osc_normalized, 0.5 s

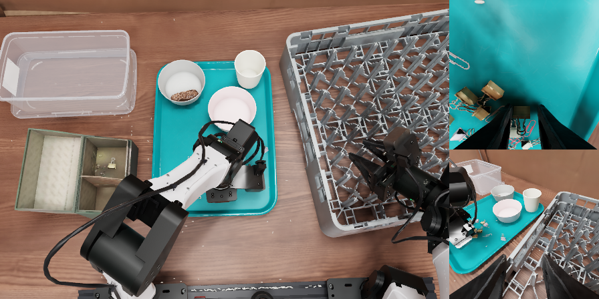R 272 -206 204, 69 60 -40, 65 -76 -2, 39. L 250 72 20, -1 1 -100, -100 -4 1, 29. Camera 61 61 906, 30 0 -95, -3 -100 -1

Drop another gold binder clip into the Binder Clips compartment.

[0.000, 0.000, 0.000, 0.000, 0.000, 0.000, 0.15, 0.000, 0.000, 0.000, -0.002, -0.001, -0.008, 0.59]
